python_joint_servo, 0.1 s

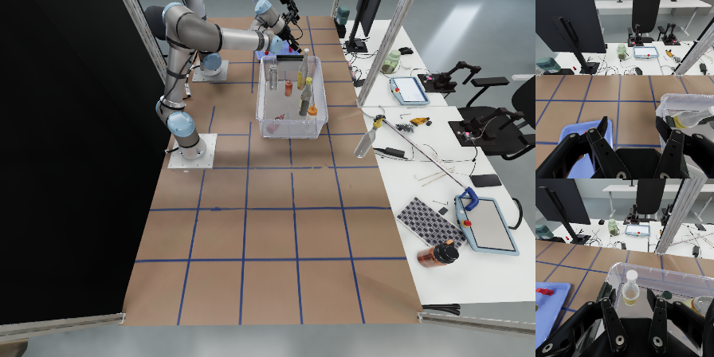R joints 129 -61 82 -152 -110 21, 608 172 278, 69 13 -71, 18 -98 0, 64. L joints -67 -87 -111 -35 76 18, 617 422 334, 64 1 -76, 1 -100 0, 88. Camera 436 -1116 995, -1 49 -87, 100 0 -1
right.servo_j([2.253, -1.065, 1.430, -2.648, -1.919, 0.368])
right.gripper.move(0.064)
left.servo_j([-1.162, -1.513, -1.943, -0.612, 1.321, 0.311])
left.gripper.move(0.088)

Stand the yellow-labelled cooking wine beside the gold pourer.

right.servo_j([2.224, -0.983, 1.387, -2.696, -1.898, 0.346])
